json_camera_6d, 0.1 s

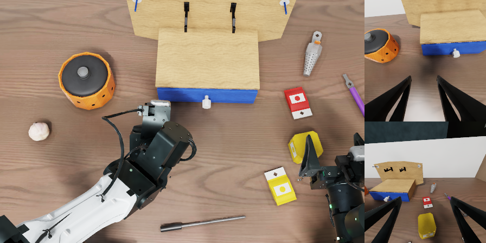R 293 37 751, -4 -91 42, 100 -3 2, 91. L -55 15 853, 0 -46 89, 100 5 3, 50. Camera 915, -2 -35 -94
{"right": {"position": [0.293, 0.037, 0.751], "rotation": [0.006, -0.418, -0.909, 0.999, -0.034, 0.023], "gripper": 0.091}, "left": {"position": [-0.055, 0.015, 0.853], "rotation": [0.057, -0.884, -0.464, 0.998, 0.051, 0.026], "gripper": 0.050}}

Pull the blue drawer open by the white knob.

{"right": {"position": [0.293, 0.037, 0.751], "rotation": [0.006, -0.418, -0.909, 0.999, -0.034, 0.023], "gripper": 0.091}, "left": {"position": [0.012, -0.012, 0.870], "rotation": [0.011, -0.947, -0.321, 1.000, 0.019, -0.023], "gripper": 0.045}}
